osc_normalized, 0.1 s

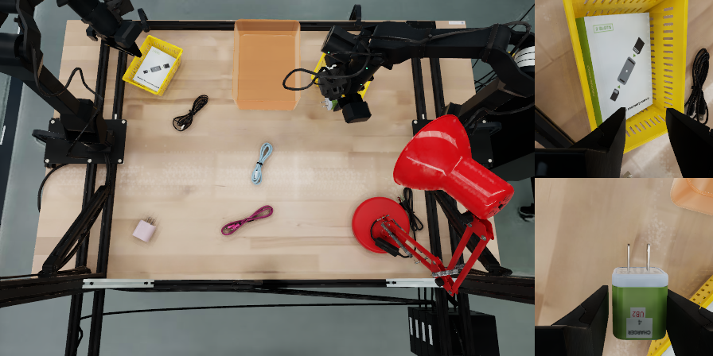R 90 -167 99, -9 24 -97, 97 24 -3, 33. L 221 359 110, -23 -43 -87, -45 -75 49, 27. Camera -312 15 953, 22 -1 -97, 0 -100 1

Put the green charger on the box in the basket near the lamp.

[0.107, -0.038, 0.022, 0.023, 0.013, 0.246, 1.00, -0.147, -0.045, -0.019, -0.034, -0.055, -0.271, 0.03]
